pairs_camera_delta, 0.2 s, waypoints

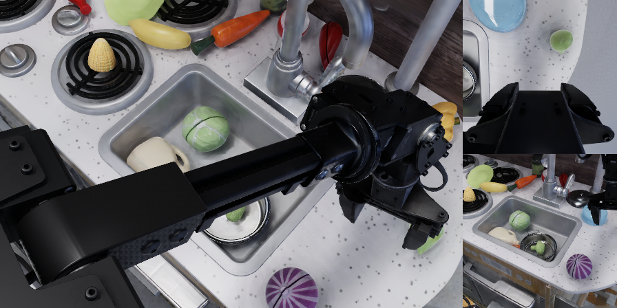R 149 65 479, 16 55 82, 82 39 -42, 49. Camera 550, 0 -45 -89

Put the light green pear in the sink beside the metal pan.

position x=+22 y=+2 z=+5 rotation rx=+2.0 ry=-2.7 rz=+1.3 grip=+1
